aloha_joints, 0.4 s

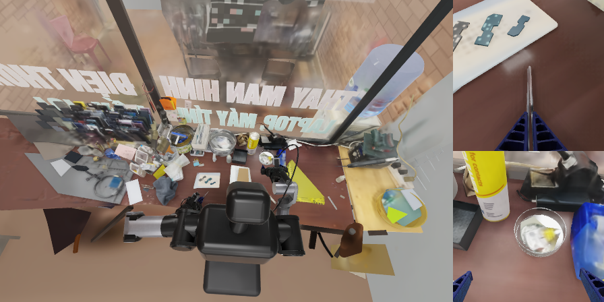R joints -10 -7 -8 -137 -15 87 -94, 435 -228 188, 79 12 -61, 14 -99 0, 103. L joints 1 77 -66 -116 -84 28 -38, 237 227 10, 67 -47 -57, -57 -82 0, 6. Camera -87 39 1345, 47 3 -88, 5 -100 0
[0.022, 1.349, -1.148, -2.023, -1.464, 0.492, -0.662, 0.06, -0.167, -0.129, -0.135, -2.394, -0.260, 1.512, -1.636, 1.00]

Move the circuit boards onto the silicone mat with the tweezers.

[0.019, 1.346, -1.145, -2.017, -1.461, 0.490, -0.660, 0.04, -0.167, -0.129, -0.135, -2.394, -0.260, 1.512, -1.636, 1.00]
